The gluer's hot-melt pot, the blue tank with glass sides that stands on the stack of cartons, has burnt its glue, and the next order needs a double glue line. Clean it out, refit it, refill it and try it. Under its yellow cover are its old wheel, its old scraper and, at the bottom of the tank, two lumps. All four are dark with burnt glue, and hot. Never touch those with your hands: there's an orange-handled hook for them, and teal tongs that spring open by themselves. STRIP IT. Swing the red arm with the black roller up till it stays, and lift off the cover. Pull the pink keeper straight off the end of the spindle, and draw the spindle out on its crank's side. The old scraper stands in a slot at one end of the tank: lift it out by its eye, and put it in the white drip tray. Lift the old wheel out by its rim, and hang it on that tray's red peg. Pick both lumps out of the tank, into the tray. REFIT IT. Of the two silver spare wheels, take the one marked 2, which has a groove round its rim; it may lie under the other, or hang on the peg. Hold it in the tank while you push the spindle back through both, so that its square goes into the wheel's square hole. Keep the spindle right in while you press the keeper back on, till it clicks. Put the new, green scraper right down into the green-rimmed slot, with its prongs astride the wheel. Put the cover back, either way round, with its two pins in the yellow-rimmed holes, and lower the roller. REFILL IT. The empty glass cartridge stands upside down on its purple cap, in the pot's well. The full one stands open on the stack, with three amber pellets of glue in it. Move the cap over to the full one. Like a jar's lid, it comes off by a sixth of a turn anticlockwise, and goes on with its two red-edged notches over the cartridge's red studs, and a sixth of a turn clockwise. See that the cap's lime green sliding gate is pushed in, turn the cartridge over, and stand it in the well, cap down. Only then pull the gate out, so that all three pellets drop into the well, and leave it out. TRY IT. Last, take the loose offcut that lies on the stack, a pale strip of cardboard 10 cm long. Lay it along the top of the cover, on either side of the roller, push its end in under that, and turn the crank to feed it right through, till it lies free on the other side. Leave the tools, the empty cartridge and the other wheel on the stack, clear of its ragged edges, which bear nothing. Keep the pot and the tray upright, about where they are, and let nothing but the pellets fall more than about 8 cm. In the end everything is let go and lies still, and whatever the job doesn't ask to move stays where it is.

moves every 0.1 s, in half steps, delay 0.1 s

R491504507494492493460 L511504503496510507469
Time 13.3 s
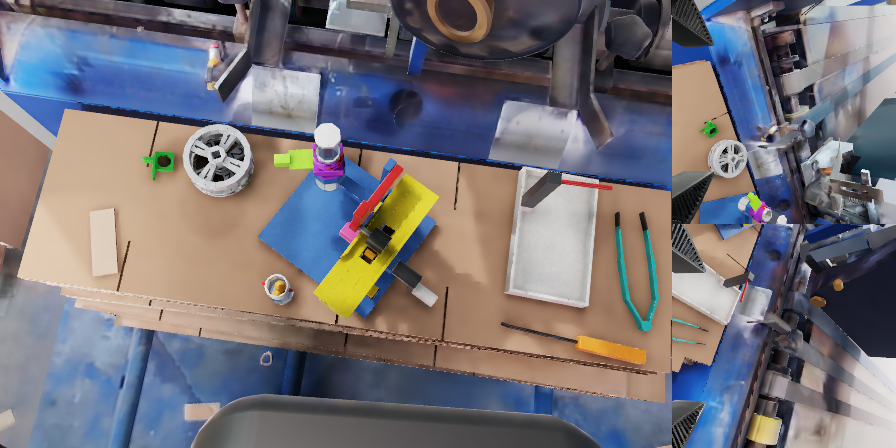C575 R616625264482558579597500523103e588634168 L398627300542558570586499449104e394635199

R481506514488482489460 L523508508492520517469
R467512524480470481460 L539512512487532527474
R460516528474462474462e580424488 L550516515485540533487
R453520532471454471479e593404499 L557518517482548538500e411406538
R453524532468452468489 L561520518480550541500e410390557
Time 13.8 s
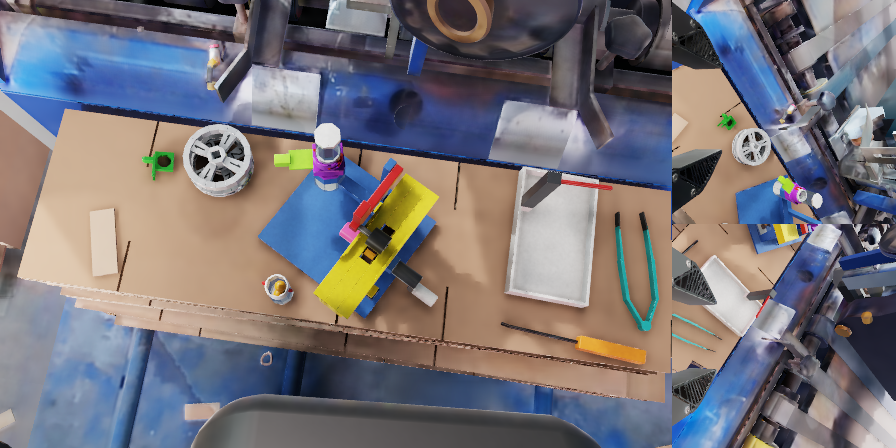C575 R608628271474574562586488550050e602621170 L408630304544574550566511426073e382622206

R452524535468452468500 L559522517480552545500
R450522535468452468500 L561522516479552543500
R452520535468452468500 L559522519479552543500
R452520535468452468500 L559520519479552543500
R449522533468454469500 L559518519479552543500
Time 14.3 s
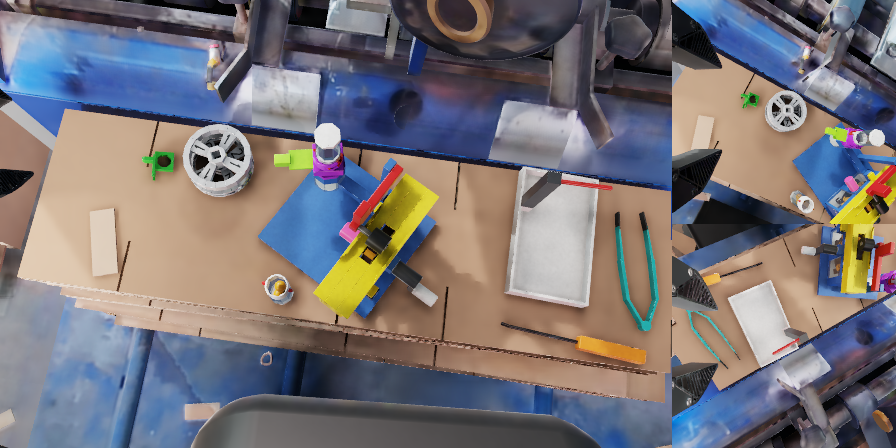C575 R594633281482595524548488587047e622591190 L424635309524596515517511402073e369592233

R451520533470456469500 L557518519481552543500
R438524530478466475500 L558524515485540535500
R425530528486474481500 L558530506485530527500
R421534516493486490500 L549536490490504509500
R420534510499496496500 L544540479496482493500
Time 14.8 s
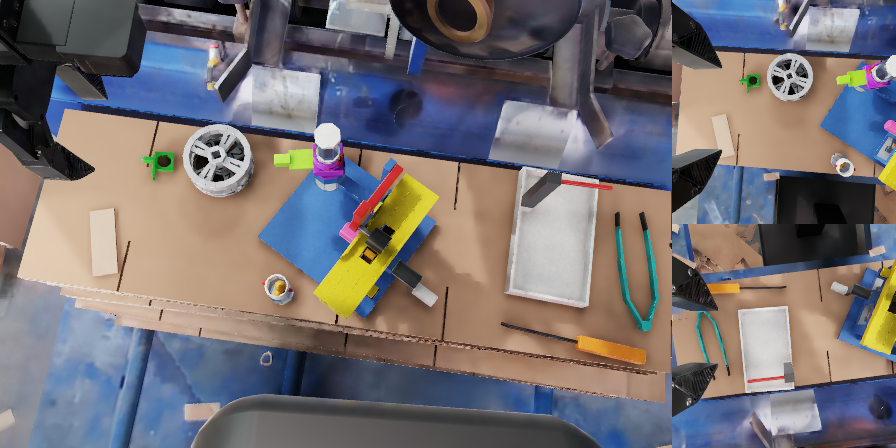C575 R576641287493599508527494596047e625567216 L439642310508600501496501400073e373572256

R424532503504502501500 L546548466498472484500
R427530500507506504500 L550554463498466480500
R427530500509508508500 L537542469498474484500
R423532501509510510500 L521530479499484490500
R419536500510512512500 L510516491499492496500
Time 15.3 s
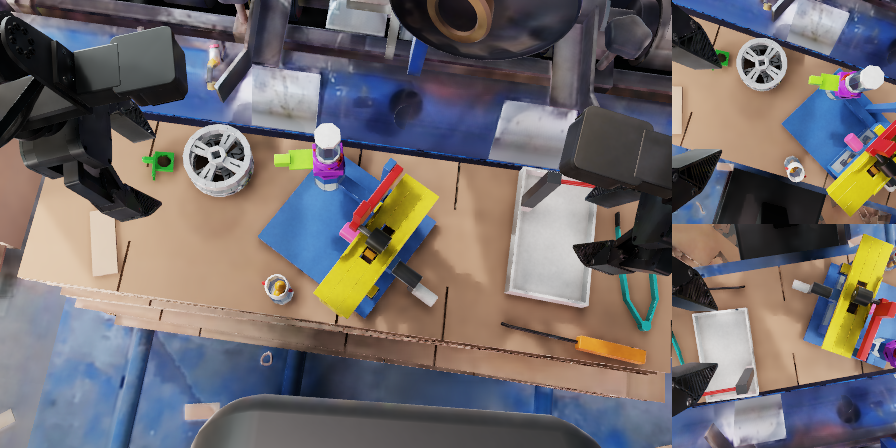C575 R556649288488598517536488593047e620565233 L448652303521598504518500402073e374573259

R413538500512514511500 L501504496
R402542499512516513500
R395548496513518515500
R395552490512518513500
R396554486512516513500
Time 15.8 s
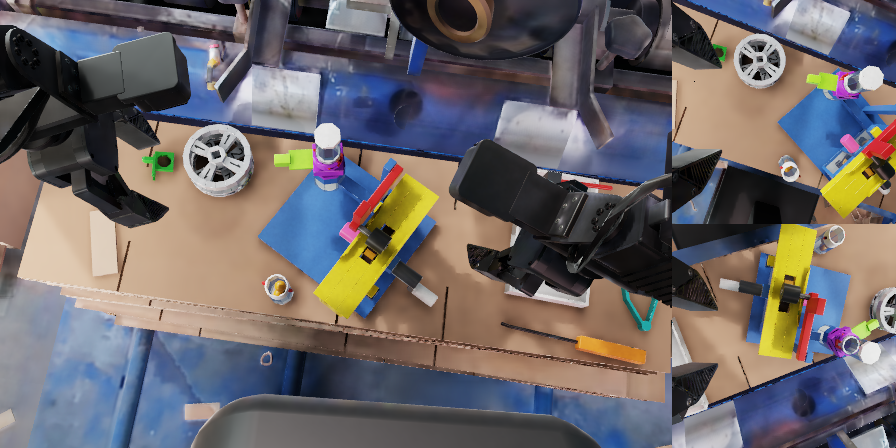C575 R533657290481592533551481584047e615570245 L448652303521598504518500402073e374574259

R408548484510512512500
R422544481505510509500
R442530487502508508500
R461522486502504506500
R484512494
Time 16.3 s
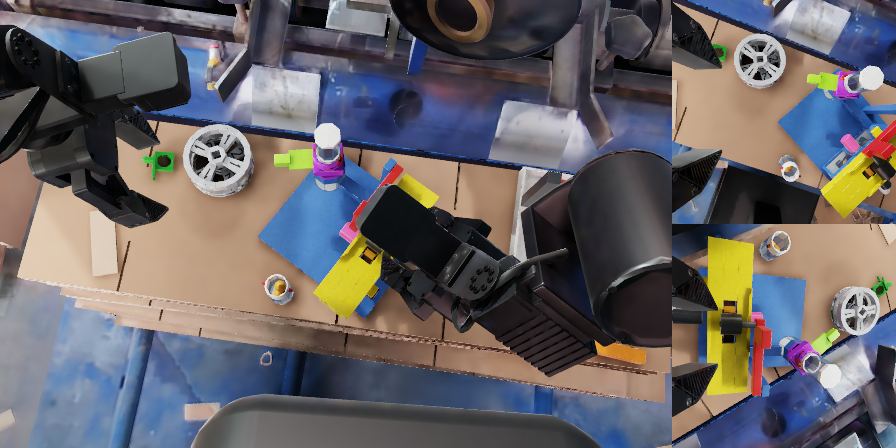C575 R515666288477588542561479577047e607578256 L448652303521598504518500402073e374574259

R494508493
hold
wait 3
R495508497
R489514497
R488528501
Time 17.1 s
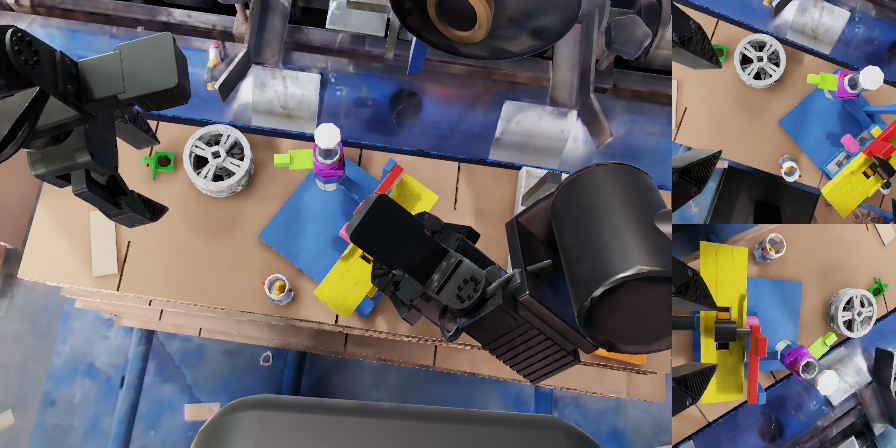C575 R513668288477588542561479577047e605581258 L448652303521598504518500402073e374574259

R488536510
R491540511
R491538513
R493532510
R492526509
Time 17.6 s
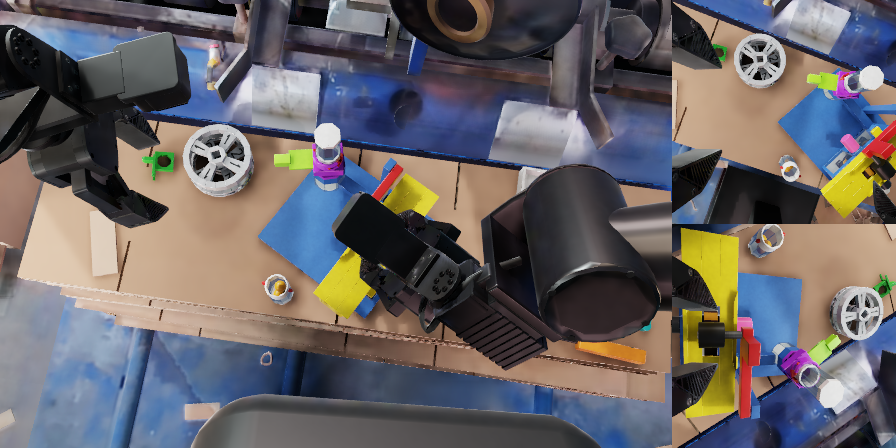C575 R511676291477588542561479577047e602585261 L448652303521598504518500402073e374574259

R495514504
R500506500
hold
hold
R500500500498500499473
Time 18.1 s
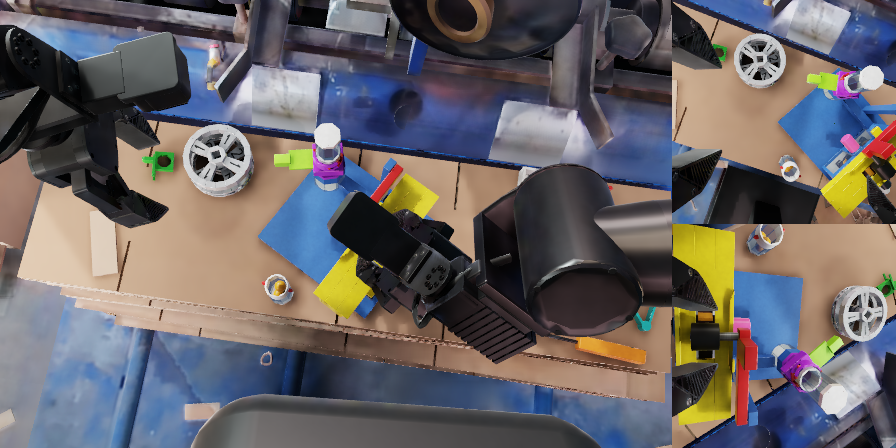C575 R510678292477588542560479577047e601586262 L448652303521598504518500402073e374574259

R500500500498500499473
R499498502500500500480
R500500500500500500492
R501482502503500497495
R503464503507500496495
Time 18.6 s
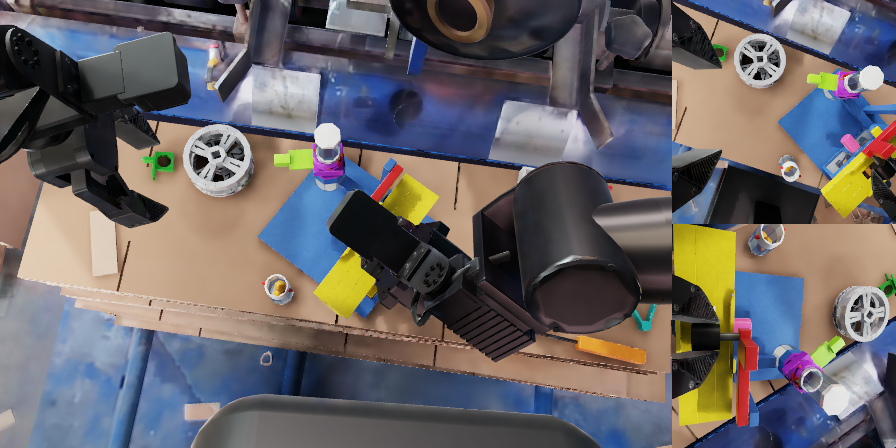C575 R510676292478588543560478577026e600584262 L448652303521598504518500402073e374574259

R510446512510500493495
R514434519512500490505
R523436531513500488500
R530440539514498490500
R533452543514500490500
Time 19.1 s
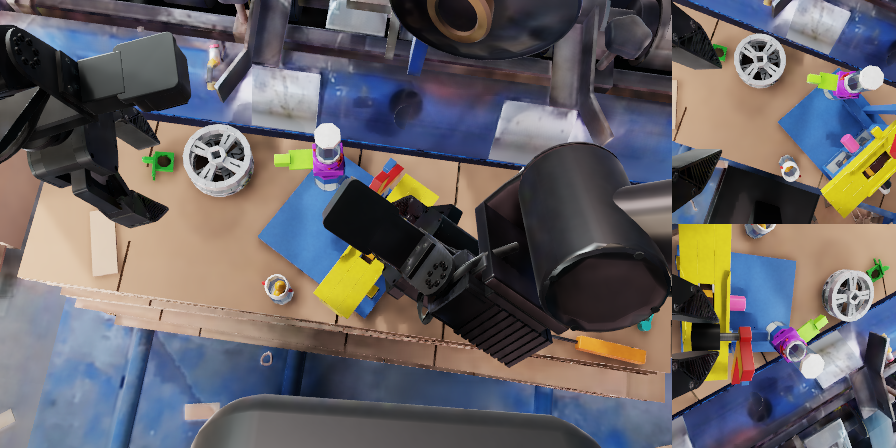C575 R514663297484585550558467575026e600576262 L448652303521598504518500402073e374574259

R533462545512502490500
R534474546510502491500
R537480550510502491500
R542490554512500490500
R545500556512500492500
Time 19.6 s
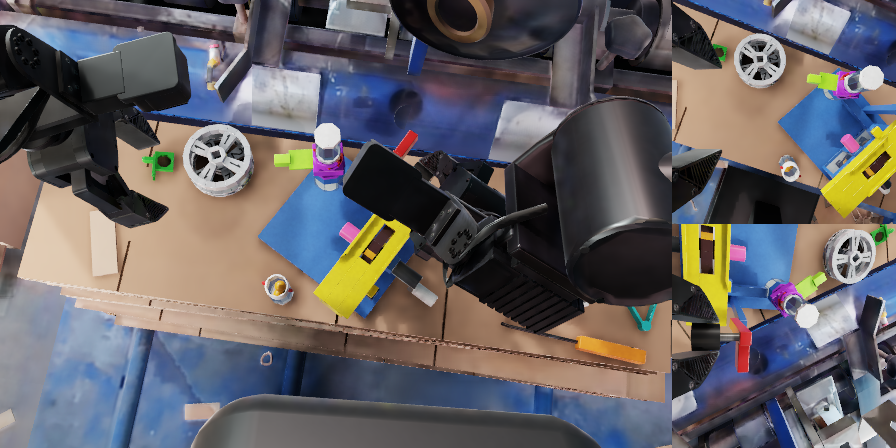C575 R523656309491580559554454570026e602571260 L448652303521598504518500402073e374574259

R532506539509502493500
R520508526505502495500
R510504514
R503502503
hold
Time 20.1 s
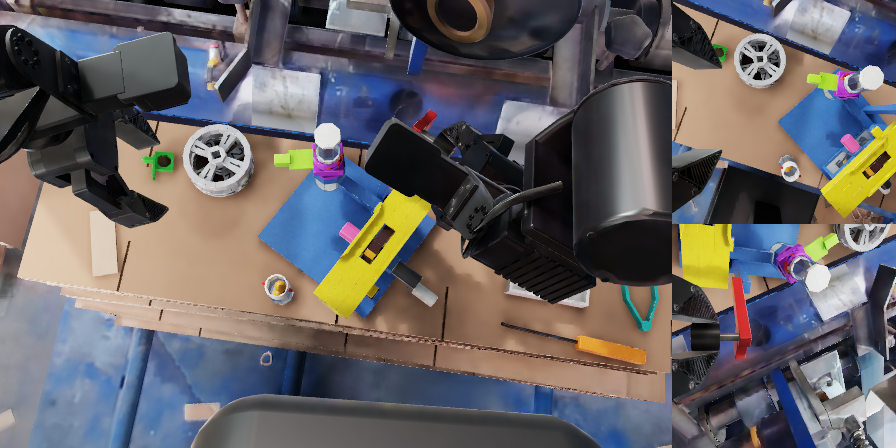C575 R528657315494578563553449568026e603571259 L448652303521598504518500402073e374574259

hold
R500500500500500500514 L511514509502502493462
R500500500500500500513 L522528519502504487462
R502486487500500500510 L535558528499506475470
R504470476 L549578540501508466488
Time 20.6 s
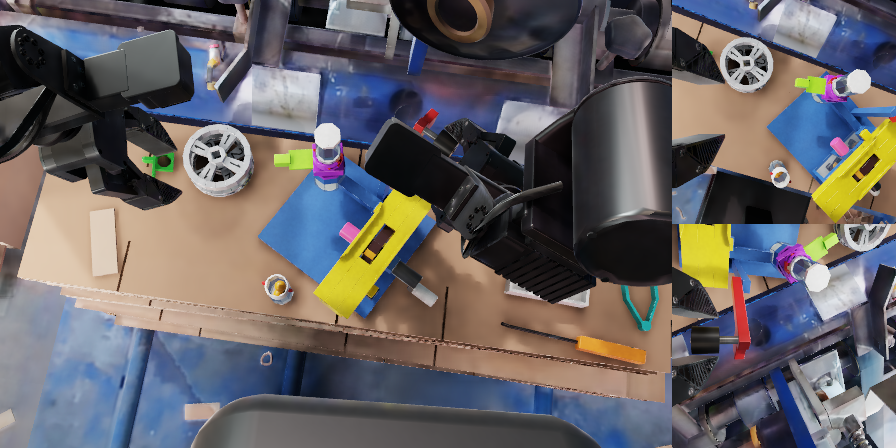C575 R528657314494578562553450568036e606571256 L455657309532595506514502401038e374577259

R501484454492498517500 L548594538498506463500
R500508435486498531500 L551596540500508463500
R505554424478498546500 L541590534500506469500
R503588422470496556500 L534580524497506476500
R511606414467498551500 L523558516499506484500
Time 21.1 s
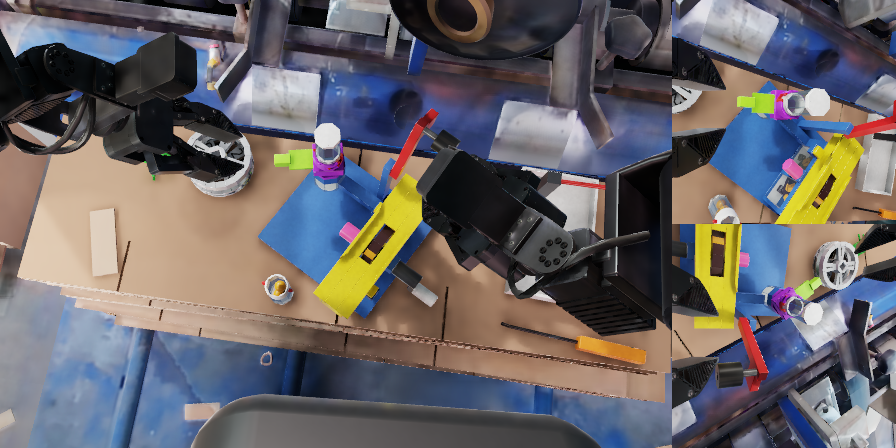C575 R527663300465579550561478576037e618578240 L468675320561579505507501400035e375584262

R508606412471500546500 L515542510499504490500
R509594406488502518500 L507522504
R513586399503504489500 L501512498
R495548408518502468500 L499504498
R495524424526504453500
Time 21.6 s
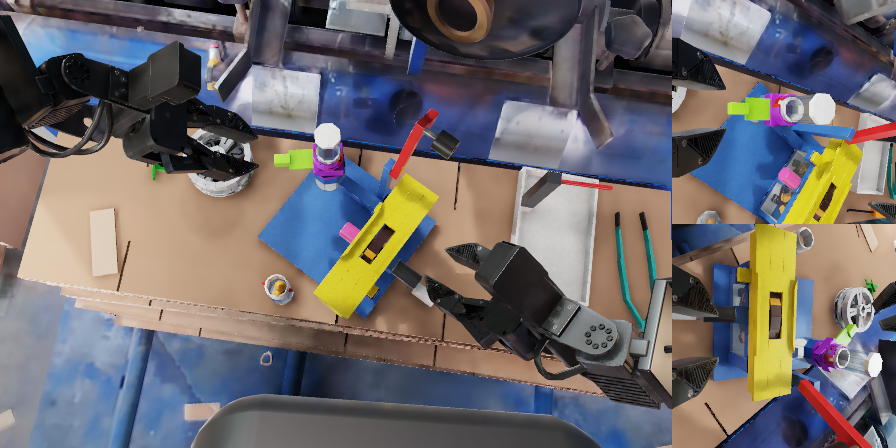C575 R531683279468578554564475573037e622593227 L470681322564577503505500400035e378587265

R482506437523498458500
R482508445521496463500
R484508459514496475500
R485508469506498484500
R496506487504500491500
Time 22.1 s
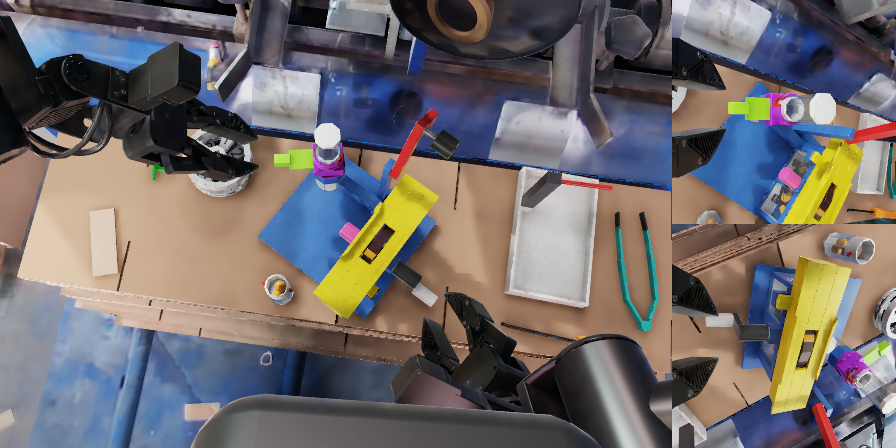C575 R530684270489574566553449567037e614603241 L470681322564577503505500400035e378587265

R492504494
hold
hold
hold
L513514501
L524528504500502500500
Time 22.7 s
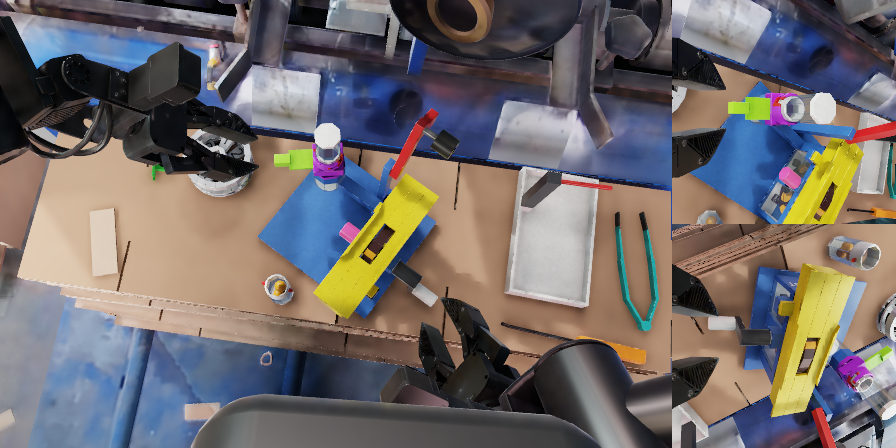C575 R529684270488574566553448567037e612605243 L471682322564577504505501400035e379588267

L531538500
L534542501
L528534496
L522526496
L512514499
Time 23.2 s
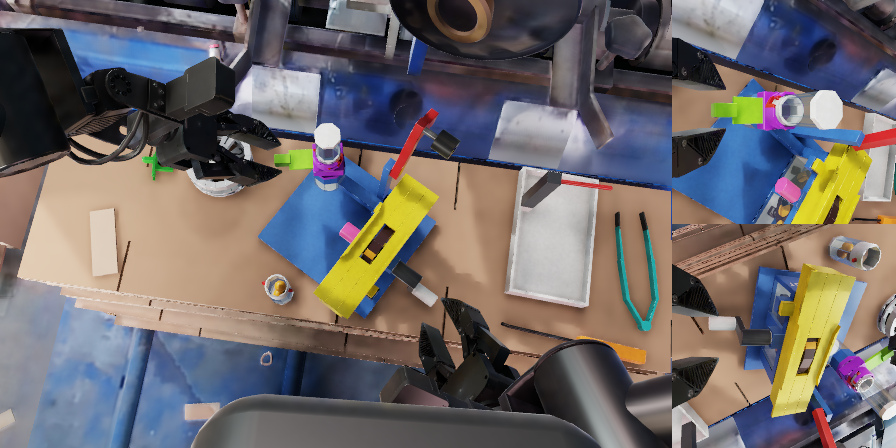C575 R529684269489574566553448567037e612605243 L478690323564577503504501400035e384591272

L506506498
hold
hold
hold
L498498501499502498474
L499496502499504498474
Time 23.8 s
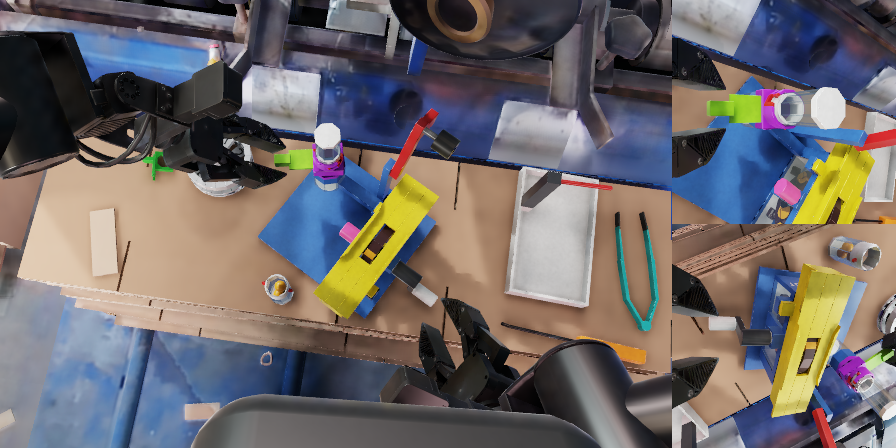C575 R529684269489574566553448567037e612605243 L479691323565576502503500400022e385591274

L498500501500502500481
L500500500500502500494
L513500501
L523500500
L531500500
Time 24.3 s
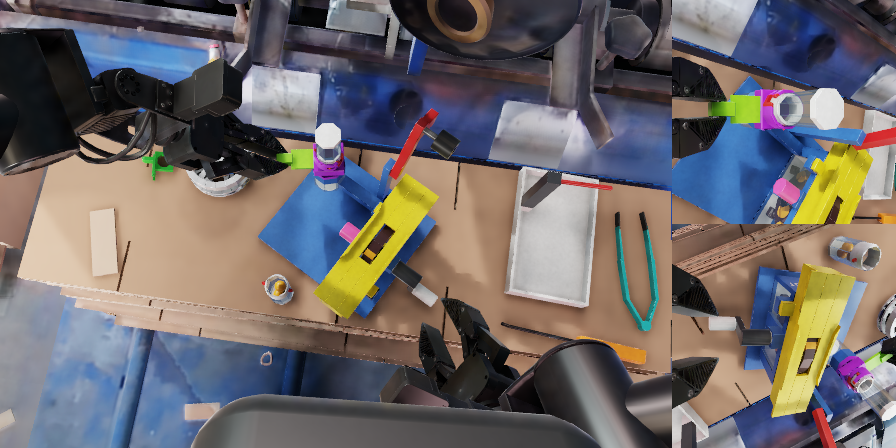C575 R529684269489574566553448567037e612605243 L480691323565576501502500400014e386592275

L533500499500500500506
L531500500
L527500499
L515500500
L506500498
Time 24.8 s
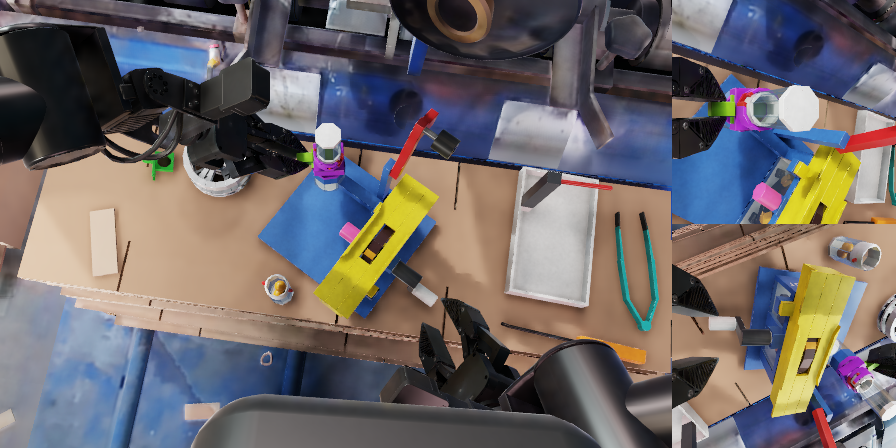C575 R529684269489574566553448567037e612605243 L486691323564577502503500400014e389592277

L506500498
L506500498
L506500498
L506500498
L504500499
L504498499
L504498499500500500540
L504500499500500500540
L504498499499502498540
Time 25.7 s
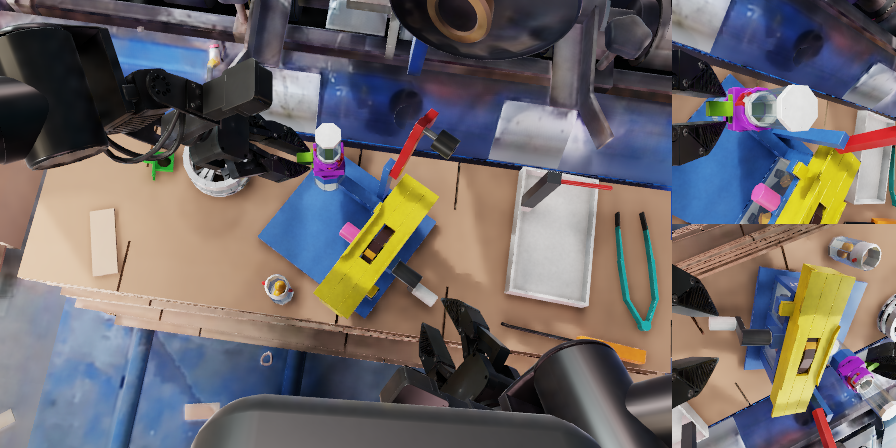C575 R529684269489574566553448567037e612605243 L487691323565576501502500400046e389592278

L502498499500500500532
L499500502500500500521
L500498500500500500511
hold
hold
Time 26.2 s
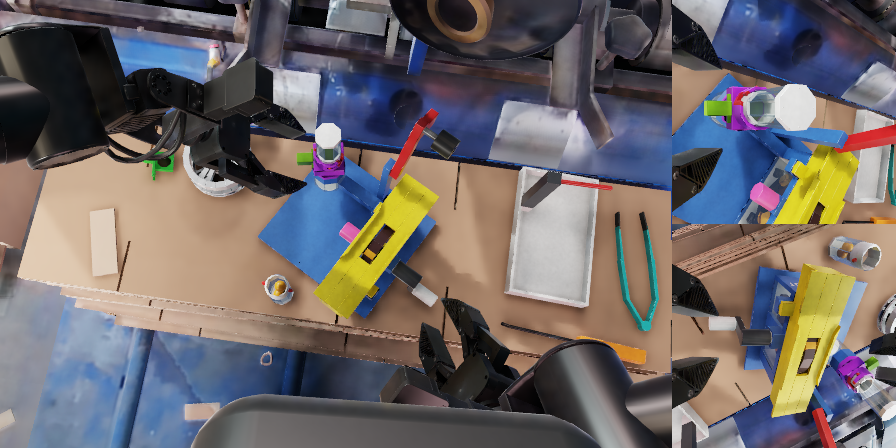C575 R529684269489574566553448567037e612605243 L487691323564576501502500400071e389592277

hold
hold
L485484500
L473468499
L477452471499488504500
L488442443498478507500
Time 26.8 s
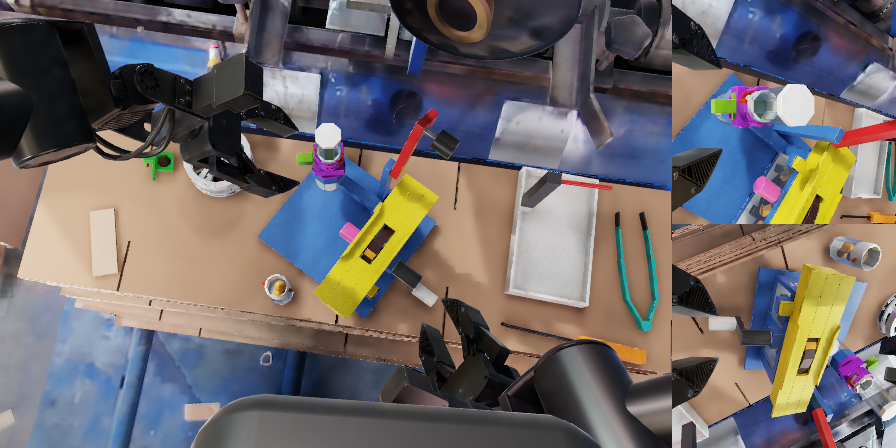C575 R529684269489574566553448567037e612605243 L483685318562578505509499400071e385589274

L518440410494472508500
L533450397495464512500
L547456387494464514500
L550464397492464515500
L536478436496482509500
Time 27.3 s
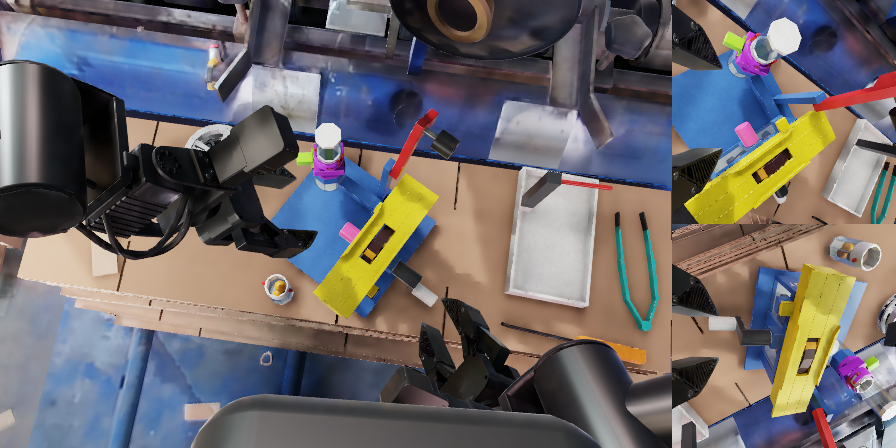C575 R529684269489574566553448567037e612605243 L491674295548586519543496410071e385586274

L545488454494478510500
L533494476496476507500
L555492459493472510500
L561496472490454517500
L578500474490460515500
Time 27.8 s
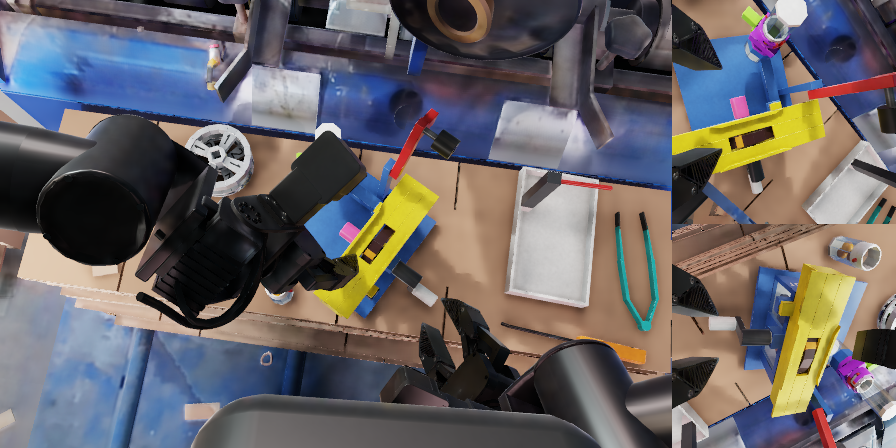C575 R529684269489574566553448567037e612605243 L500672290531591527568498427071e397589284

L558504486493472510500
L542502486494484508500
L521502492497492503500
L512500497
Le505494503
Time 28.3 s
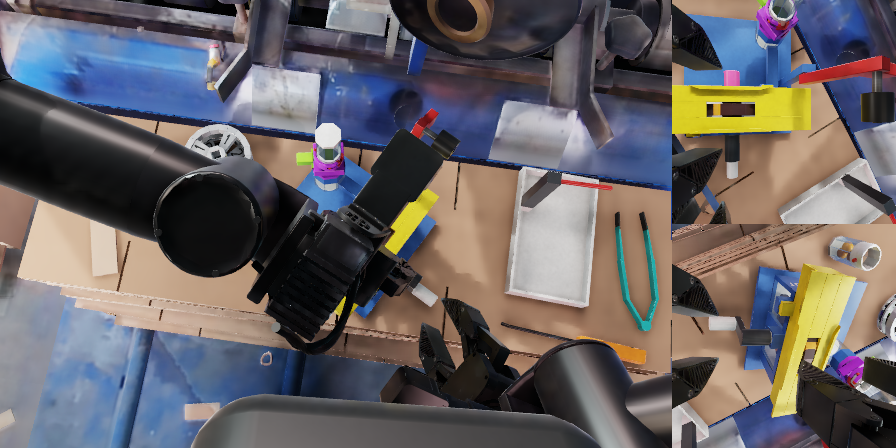C575 R529684269489574566553448567037e612605243 L509672288522594527578500438071e414593293

hold
hold
hold
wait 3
L504522505
L507542510
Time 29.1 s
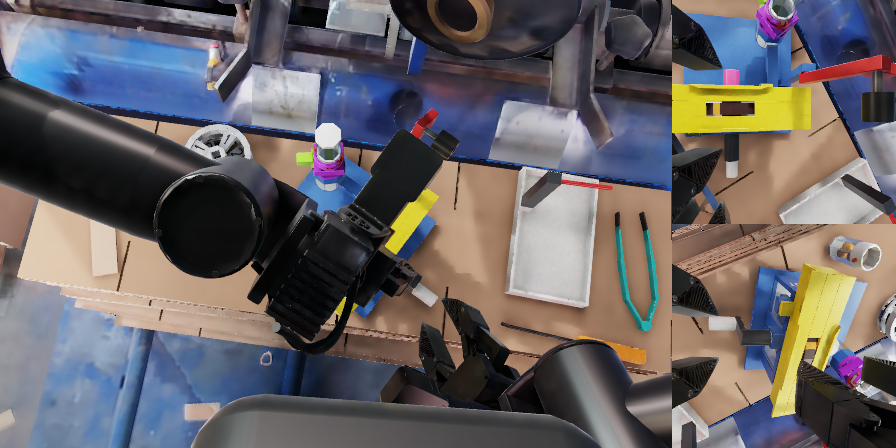C575 R529684269489574566553448567037e612605243 L509673289522594527578499438071e415593293

L506556515
L508560514
L507550510e523510506
L504538507e520506505
L502518508
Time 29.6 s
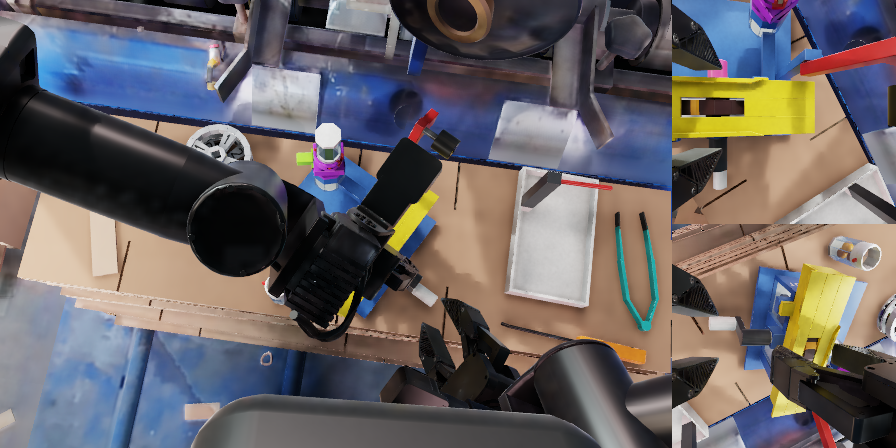C575 R529684269489574566553448567037e612605243 L511685291522594527578499438071e418596294

L501506504
hold
hold
hold
L499502502501500502470
L499502502501500502470
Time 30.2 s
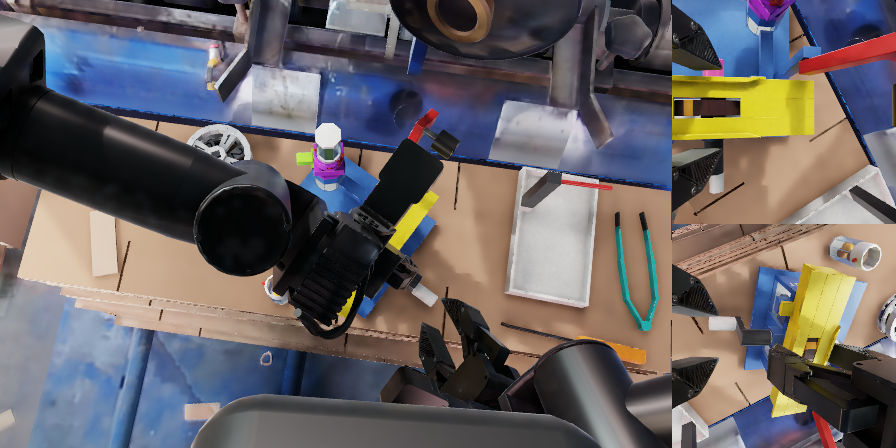C575 R529684269489574566553448567037e612605243 L512686292522594527578500438065e419597294

L498500501501500502477
L498500501500500500489
L498482501500500500489
L498464501500500500489
L493434498501504502490
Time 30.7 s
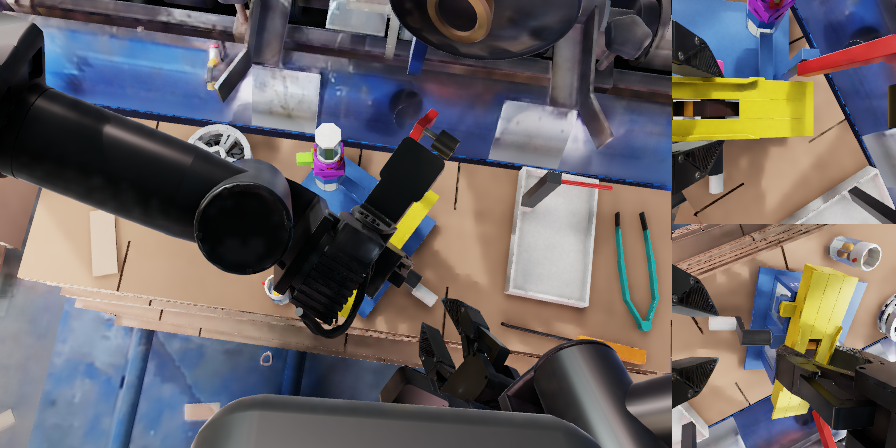C575 R529684269489574566553448567037e612605243 L511683292521594526579500438054e417594294

L488412495502508501490
L469436509508534500490
L446476515509560502490
L406494527510560506490
L384492531510556507490e402444447
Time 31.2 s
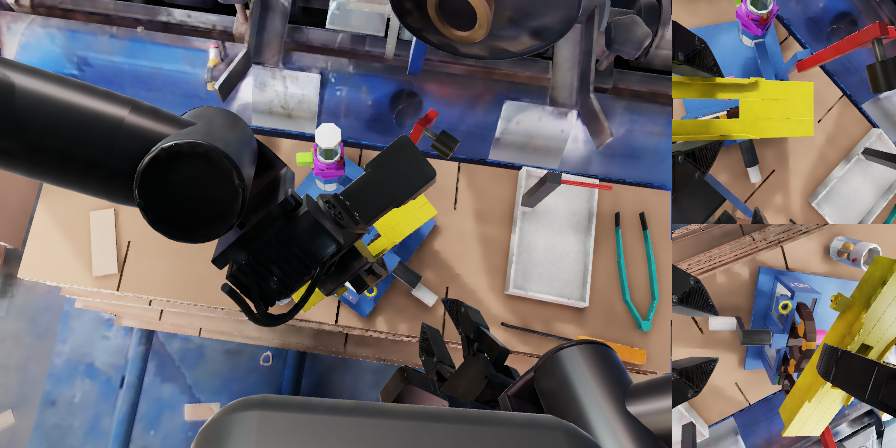C575 R529684269489574566553448567037e612605243 L497673291529594519544505410054e403582287

L371492528508550506490e390458427
L369490531509546504490
L385492526507536504490
L403494517505528503490
L414502512505530503490
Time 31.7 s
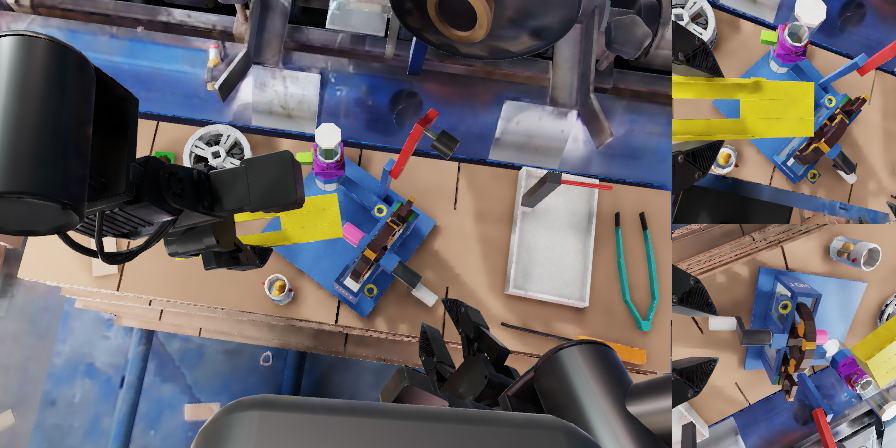C575 R529684269489574566553448567037e612605243 L471673296531594512507511401054e382578270

L415512508505532503490
L421522506503536503490
L416532505503540503490
L422568503504548505490e473534429
L427602500504550507490e493522477
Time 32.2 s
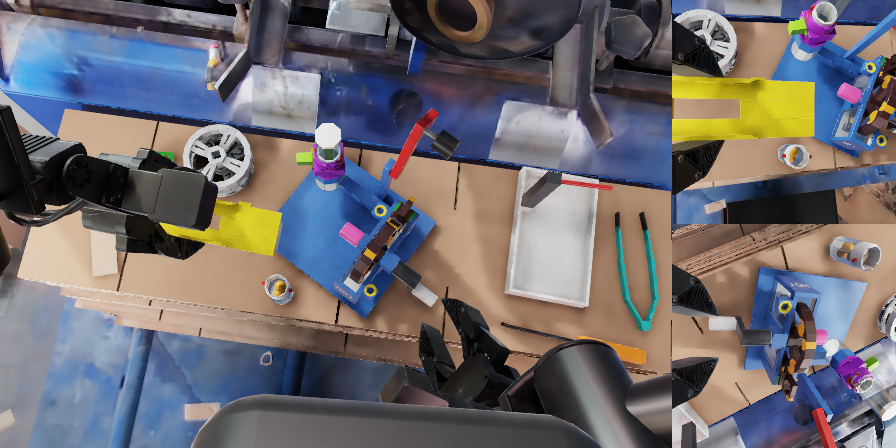C575 R529684269489574566553448567037e612605243 L451682299532595506465517408054e370584251

L450602491498530507490
L474580495497516503490
L492558500501510502490
L495552495
L501540496
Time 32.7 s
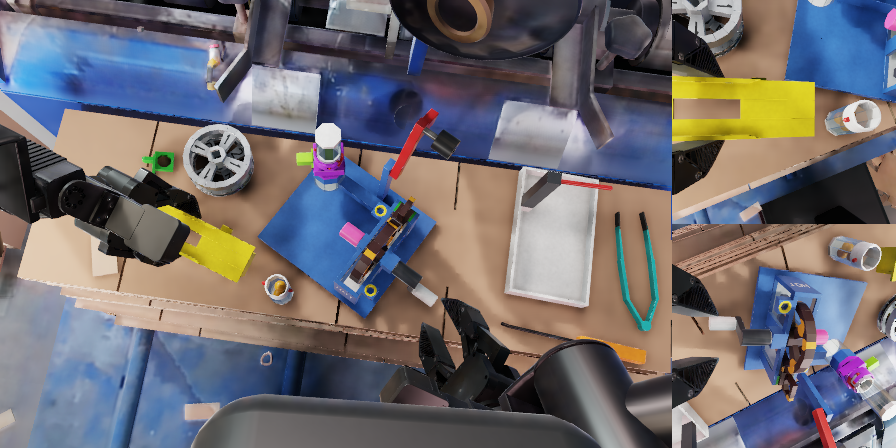C575 R529684269489574566553448567037e612605243 L446699299530595502454516413054e371586253

L501536496
L501520498
L501508496
hold
hold
